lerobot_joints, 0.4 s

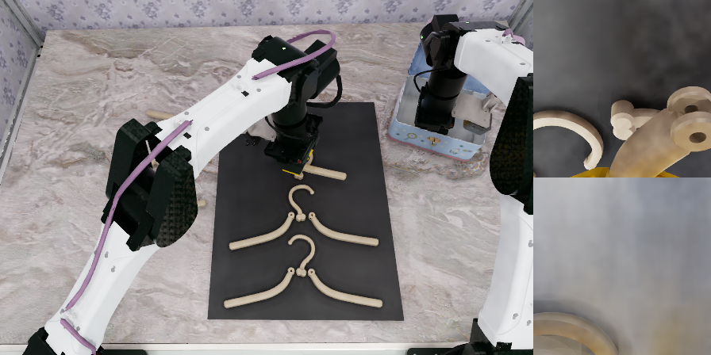R joints 1 134 106 -62 8 108, 450 -319 16, 0 -15 -99, -96 29 -5, 20. L joints -41 146 137 -80 12 -104, 351 -47 53, -13 -16 -98, 89 -46 -4, 12. Camera 1 -1 704, 44 2 -90, 0 -100 -2
{"right_j1.pos": 1.3, "right_j2.pos": 133.8, "right_j3.pos": 106.3, "right_j4.pos": -62.0, "right_j5.pos": 8.2, "right_j6.pos": 108.1, "right_grip.pos": 22, "left_j1.pos": -40.9, "left_j2.pos": 145.9, "left_j3.pos": 137.1, "left_j4.pos": -79.9, "left_j5.pos": 11.8, "left_j6.pos": -104.0, "left_grip.pos": 13}

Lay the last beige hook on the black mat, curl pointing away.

{"right_j1.pos": 1.3, "right_j2.pos": 133.8, "right_j3.pos": 106.3, "right_j4.pos": -62.0, "right_j5.pos": 8.2, "right_j6.pos": 108.1, "right_grip.pos": 22, "left_j1.pos": -46.2, "left_j2.pos": 140.7, "left_j3.pos": 128.4, "left_j4.pos": -68.7, "left_j5.pos": 11.1, "left_j6.pos": -112.7, "left_grip.pos": 0}
